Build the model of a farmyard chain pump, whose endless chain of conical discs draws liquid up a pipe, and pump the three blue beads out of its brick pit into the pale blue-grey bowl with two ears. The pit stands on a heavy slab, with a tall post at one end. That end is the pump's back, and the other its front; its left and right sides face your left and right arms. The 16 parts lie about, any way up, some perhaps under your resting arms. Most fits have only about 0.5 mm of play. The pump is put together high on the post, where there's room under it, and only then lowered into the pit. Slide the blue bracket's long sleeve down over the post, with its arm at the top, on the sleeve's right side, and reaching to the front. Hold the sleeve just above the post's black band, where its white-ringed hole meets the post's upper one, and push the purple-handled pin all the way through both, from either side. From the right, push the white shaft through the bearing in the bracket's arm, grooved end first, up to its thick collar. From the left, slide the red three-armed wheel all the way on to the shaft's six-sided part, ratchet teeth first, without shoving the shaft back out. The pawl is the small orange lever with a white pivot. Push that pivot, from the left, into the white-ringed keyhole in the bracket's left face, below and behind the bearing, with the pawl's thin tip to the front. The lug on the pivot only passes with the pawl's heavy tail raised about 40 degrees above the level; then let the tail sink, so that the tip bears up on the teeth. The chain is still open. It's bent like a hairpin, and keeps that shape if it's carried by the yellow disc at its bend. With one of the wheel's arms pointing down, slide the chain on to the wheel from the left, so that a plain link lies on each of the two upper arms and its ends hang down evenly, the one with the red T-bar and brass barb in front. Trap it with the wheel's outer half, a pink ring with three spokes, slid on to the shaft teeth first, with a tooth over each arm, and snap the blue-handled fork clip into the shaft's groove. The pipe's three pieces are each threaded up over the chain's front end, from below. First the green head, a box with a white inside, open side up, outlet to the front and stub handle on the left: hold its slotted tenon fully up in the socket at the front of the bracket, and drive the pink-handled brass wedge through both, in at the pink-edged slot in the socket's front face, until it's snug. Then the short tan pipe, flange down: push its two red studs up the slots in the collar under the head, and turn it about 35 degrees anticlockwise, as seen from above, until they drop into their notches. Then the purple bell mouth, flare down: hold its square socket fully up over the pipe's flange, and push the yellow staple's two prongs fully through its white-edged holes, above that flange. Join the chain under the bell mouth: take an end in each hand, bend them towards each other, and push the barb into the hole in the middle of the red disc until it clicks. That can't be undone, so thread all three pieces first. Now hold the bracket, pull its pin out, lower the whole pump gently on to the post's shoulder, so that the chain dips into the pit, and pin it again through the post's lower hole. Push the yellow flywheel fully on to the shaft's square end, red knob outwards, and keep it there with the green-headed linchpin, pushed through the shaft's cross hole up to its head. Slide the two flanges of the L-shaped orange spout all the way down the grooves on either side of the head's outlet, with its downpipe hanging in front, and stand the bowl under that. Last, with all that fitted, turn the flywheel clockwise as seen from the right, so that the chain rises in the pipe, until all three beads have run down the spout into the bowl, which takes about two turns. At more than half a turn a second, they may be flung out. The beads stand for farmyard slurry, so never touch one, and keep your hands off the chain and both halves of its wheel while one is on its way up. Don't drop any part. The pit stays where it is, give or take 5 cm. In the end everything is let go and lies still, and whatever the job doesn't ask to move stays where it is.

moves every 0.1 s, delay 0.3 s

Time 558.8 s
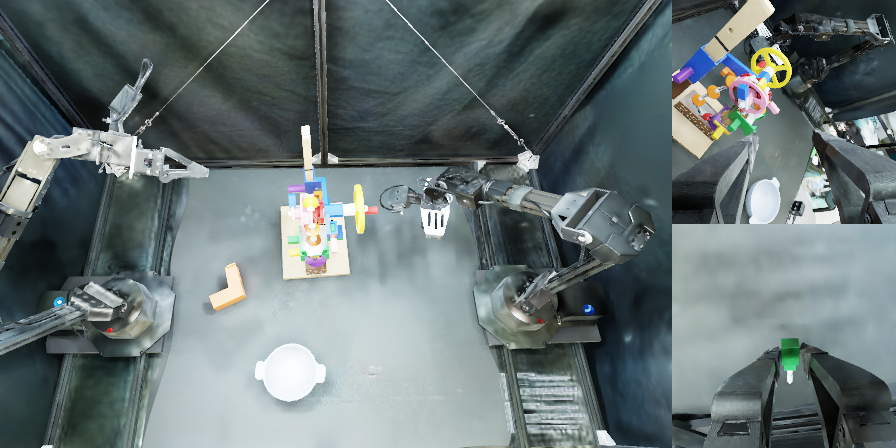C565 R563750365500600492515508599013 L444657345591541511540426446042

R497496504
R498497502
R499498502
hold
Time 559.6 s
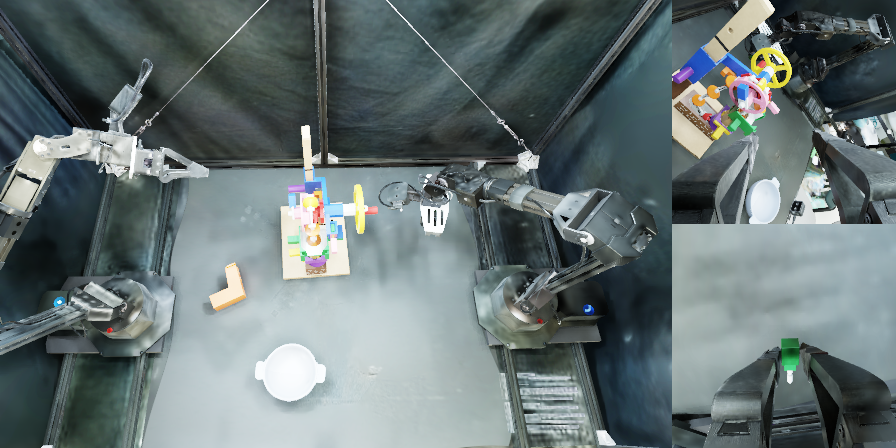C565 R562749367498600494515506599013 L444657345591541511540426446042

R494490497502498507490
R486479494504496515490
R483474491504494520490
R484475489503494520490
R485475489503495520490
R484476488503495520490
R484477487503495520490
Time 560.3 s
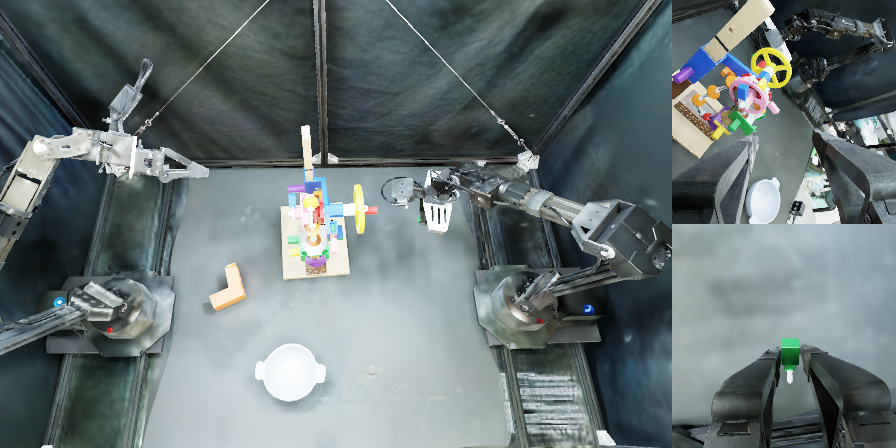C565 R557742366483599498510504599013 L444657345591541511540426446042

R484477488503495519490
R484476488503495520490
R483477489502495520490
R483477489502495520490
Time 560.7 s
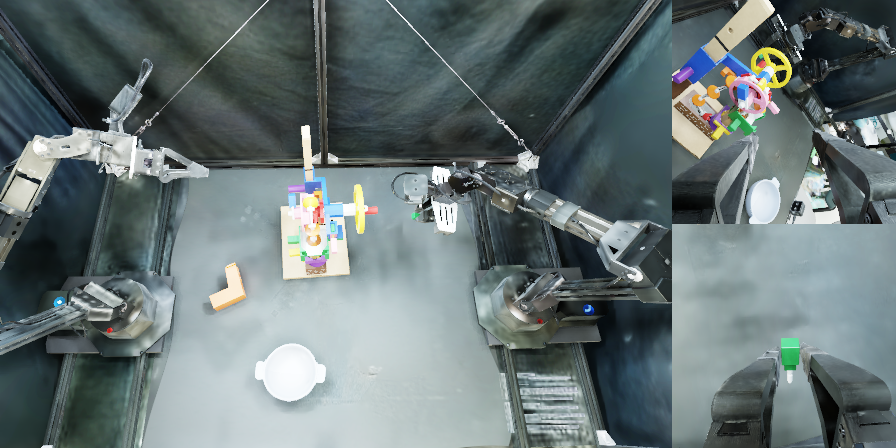C565 R550730363456590501500499600013 L444657345591541511540426446042

R483477489502496520490
R483477489501496520490
R482477489501495520490
R482477490501495520490
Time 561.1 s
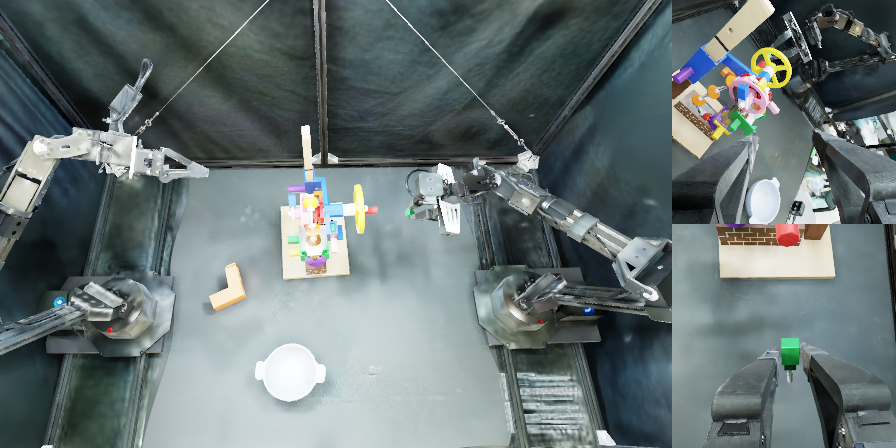C565 R543719360435576501493492599013 L444657345591541511540426446042

R483477489501495520490
R483477489501495520490
R483477489500495520490
R483477489500495520490
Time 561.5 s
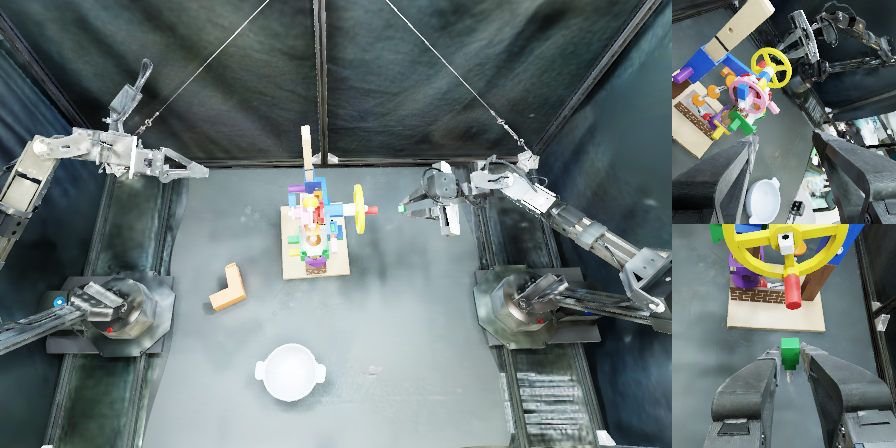C565 R537710357420560500489485598013 L444657345591541511540426446042

R483476490500494521490
R483476491500494521490
R482478490499494520490
R481487492498495515490
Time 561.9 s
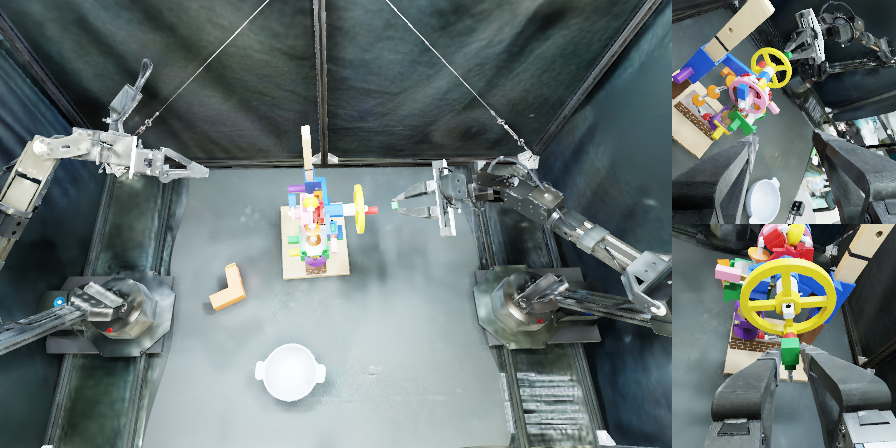C565 R530697354407535496486474596013 L444657345591541511540426446042

R480496492497496510490
R482502495496497506490
R487504496496498504490
R489505499497499502490
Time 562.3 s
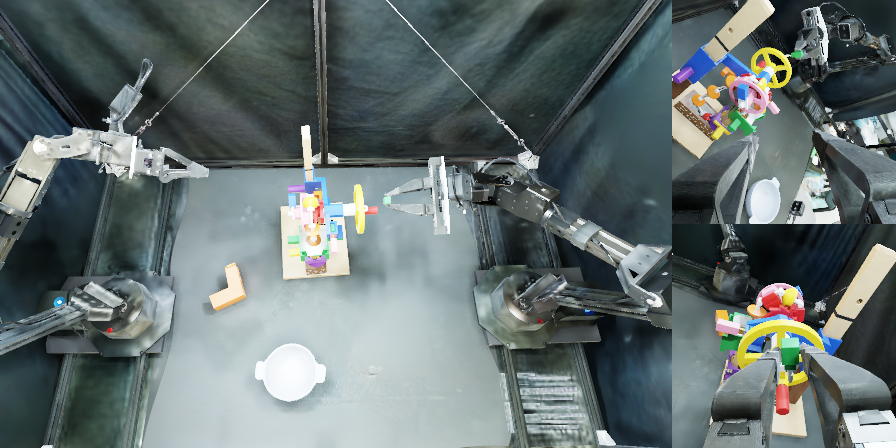C565 R524688351401514491486467594013 L444657345591541511540426446042

R489506498
R489507499
R489506499
R489506500
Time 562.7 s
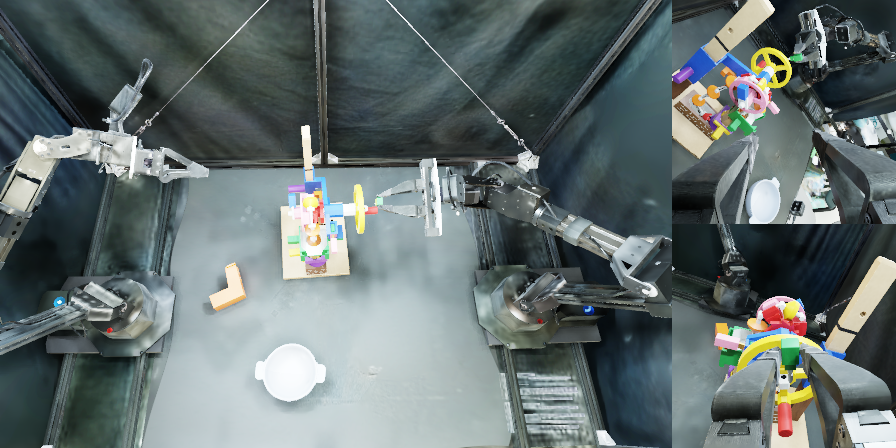C565 R521688351401509489487468594013 L444657345591541511540426446042

R490506500
R492505499
R495504499
R496503498
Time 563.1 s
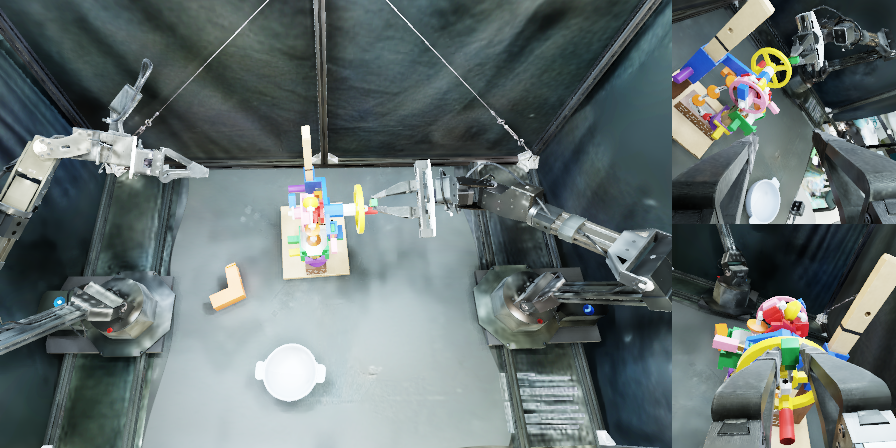C565 R518689351401509489487468594013 L444657345591541511540426446042

R496503499
R496504499
R497503498
R499502500
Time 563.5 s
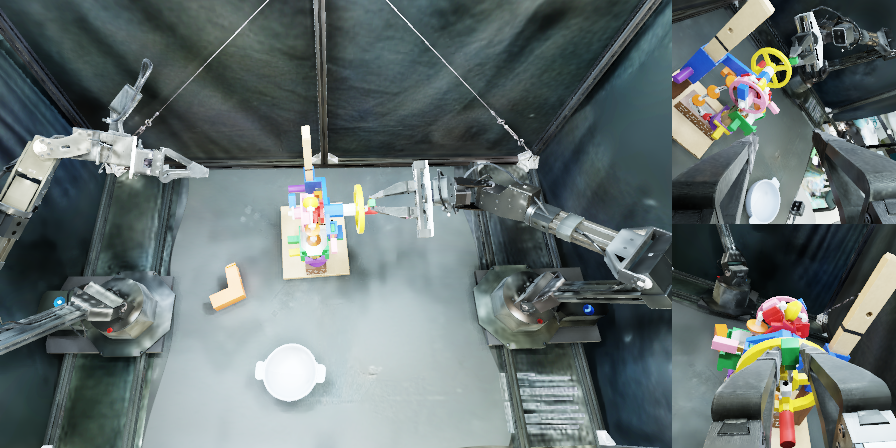C565 R517689351401509489487468594013 L444657345591541511540426446042

hold
hold
hold
hold
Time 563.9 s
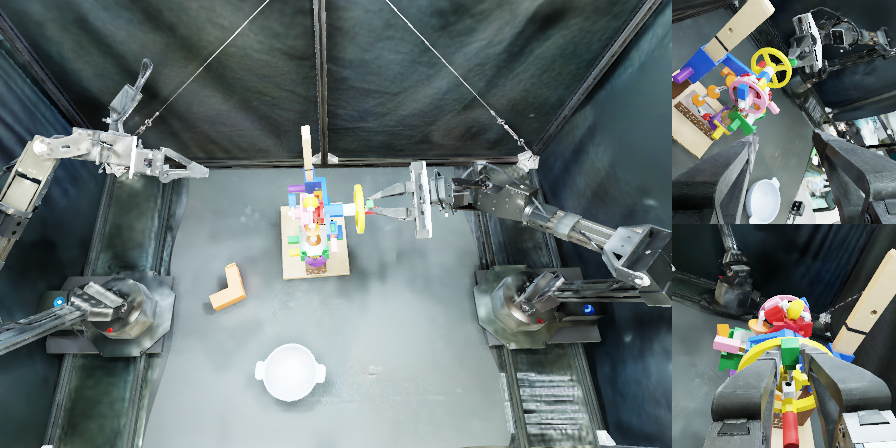C565 R517690350401509488486469594013 L444657345591541511540426446042

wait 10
R498500500
R496501500500500499490
R496503500
R496505499
R497504498
R498502498
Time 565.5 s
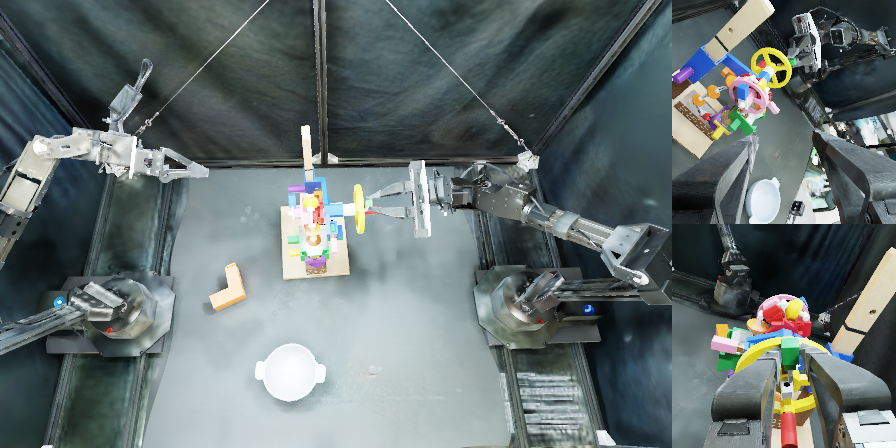C565 R516690351401509489486470594013 L444657345591541511540426446042

R499500497
R499500497
R499500497
R499500497
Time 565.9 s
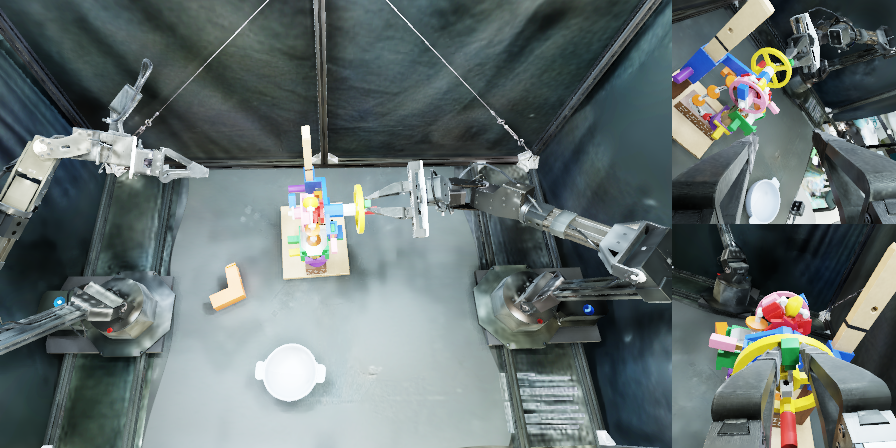C565 R515691351401510489486470594013 L444657345591541511540426446042

R499500498
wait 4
R500502500
R500502500
R500504501
R500504501500500499490
R501505500
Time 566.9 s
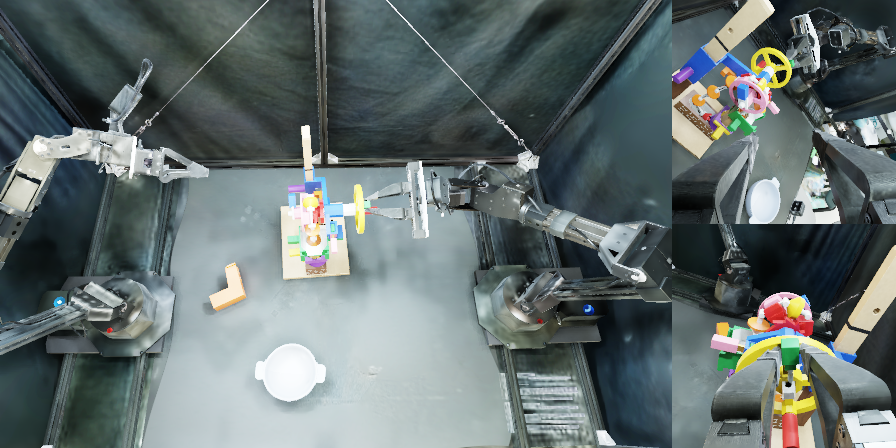C565 R515691351401510488486470594013 L444657345591541511540426446042

R501506500
R500507501
R501509502
R501511503
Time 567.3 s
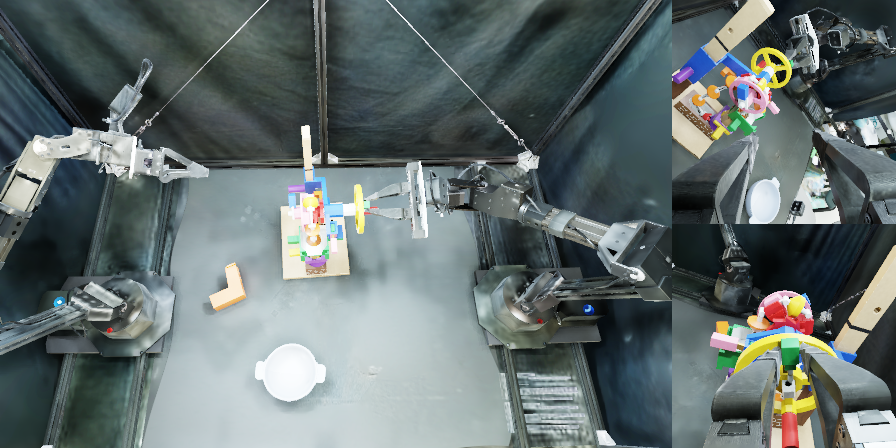C565 R515692351401511488485469594013 L444657345591541511540426446042

R501513504
R502514505
R500500500500500500490
R500500500
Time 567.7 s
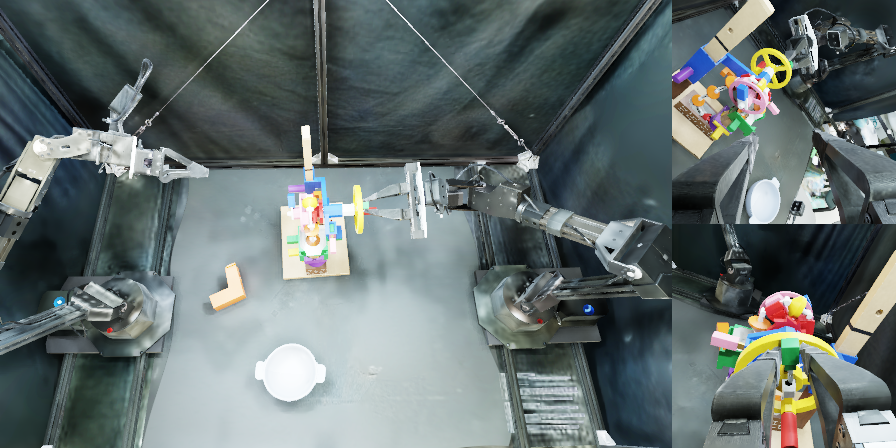C565 R514692351401509487485468593013 L444657345591541511540426446042

R501502501
hold
R501502501
R501500501500502497490
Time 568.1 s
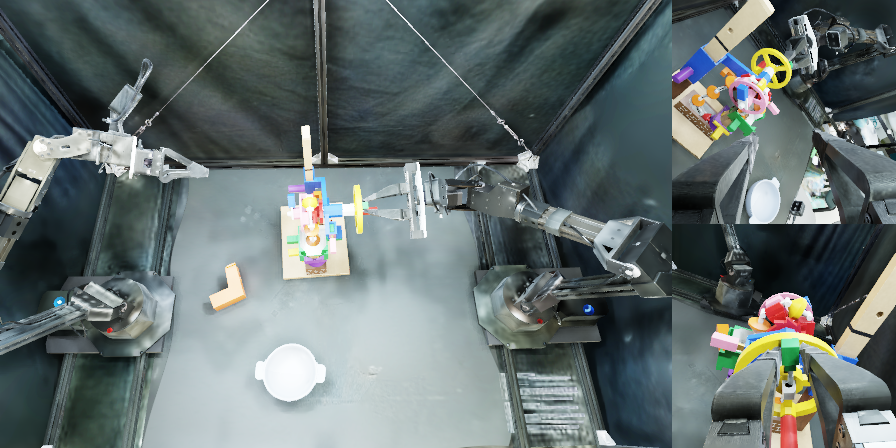C565 R514692351401509486484467593013 L444657345591541511540426446042

R501498499500502495490
R502497500500503493490
R502497499500504492490
R502496499501504491490
R502496499502504491490
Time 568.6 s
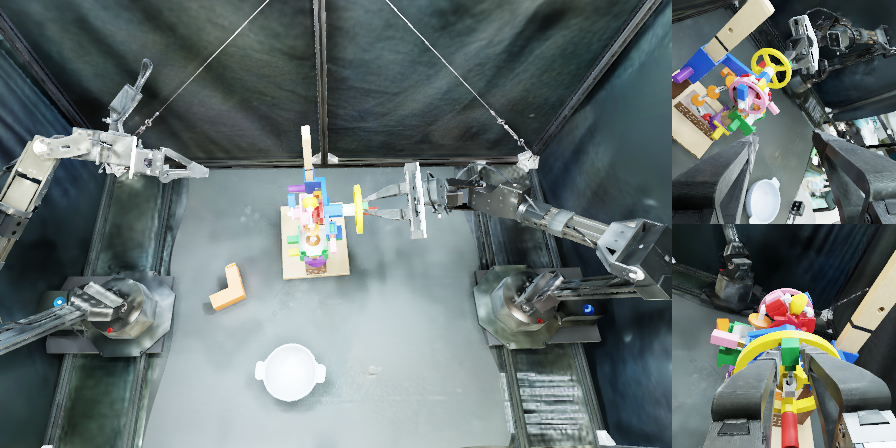C565 R514692351402513488485469594013 L444657345591541511540426446042

R502495500502504491490
R502496500502503492490
R502495500502503492490
R502495500502503491490
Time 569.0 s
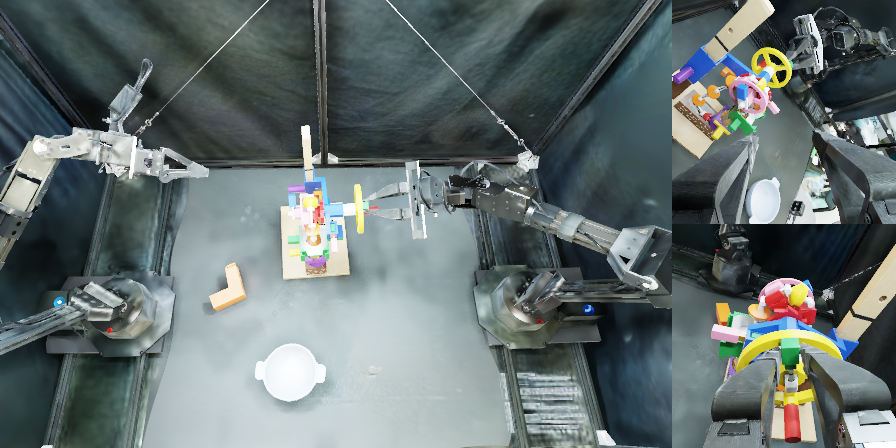C565 R515692351403524493486471595013 L444657345591541511540426446042

R502495499502502495490
R501496500502501498490
R501497500
R501497500
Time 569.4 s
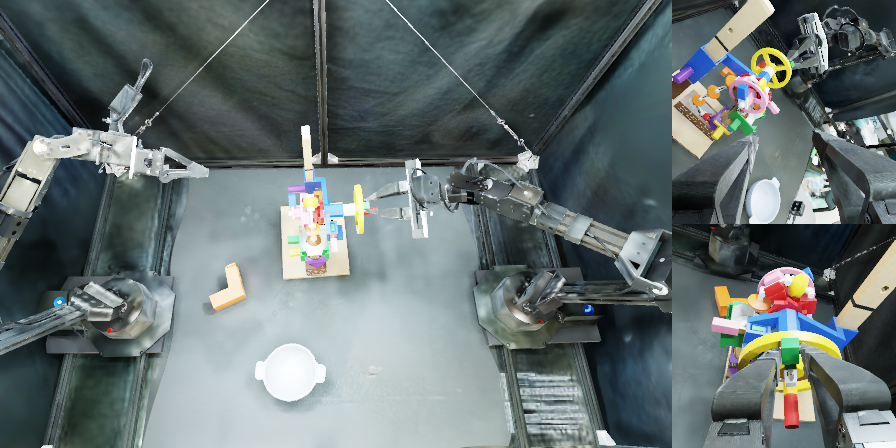C565 R516692351406534496486472595013 L444657345591541511540426446042

R500496500
R500496500
R500497500
hold
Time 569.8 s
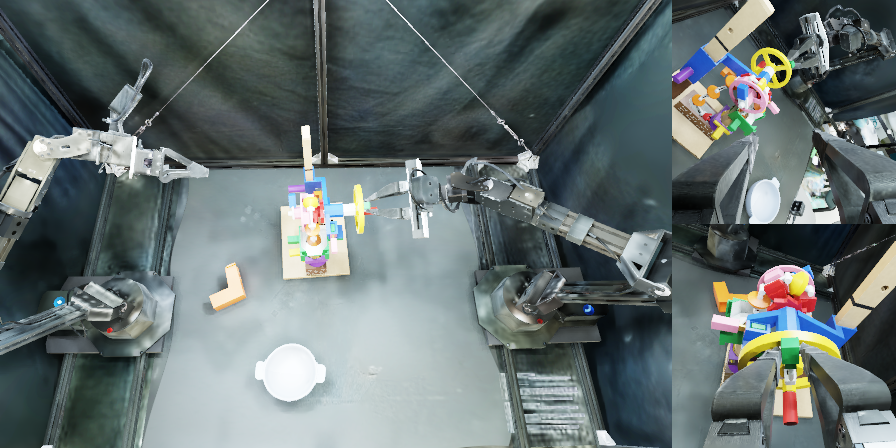C565 R516692351407536497486471595013 L444657345591541511540426446042

hold
hold
hold
hold
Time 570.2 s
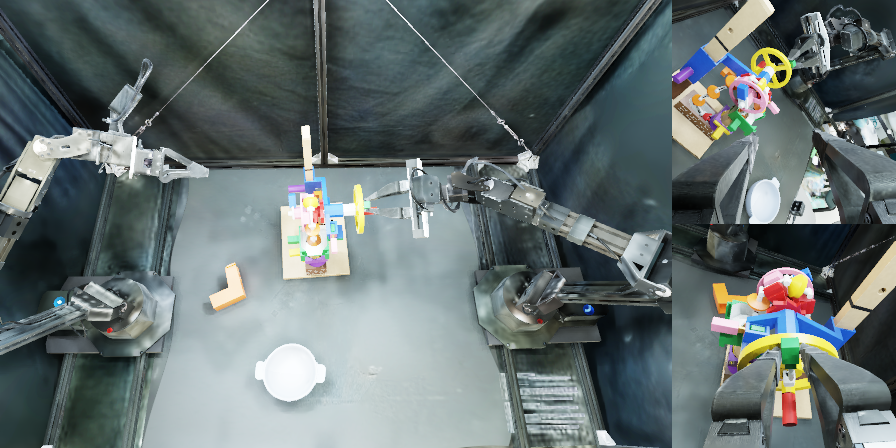C565 R516691350407536497486471595013 L444657345591541511540426446042

R500500500499500502490
R500501500499499503490
R500502501498499504490
R501505501497499503490
R501510502
R501512503
R501512503
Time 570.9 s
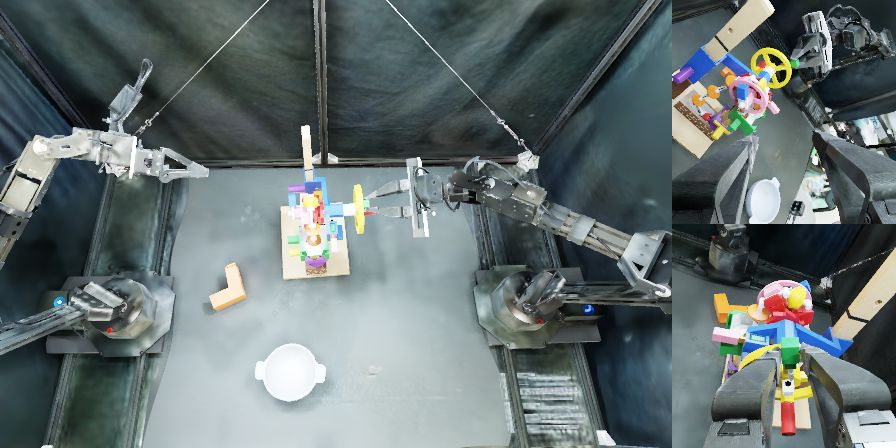C565 R515689350405531496486470594013 L444657345591541511540426446042

R502511503
R502510501
R502510502
R502510502
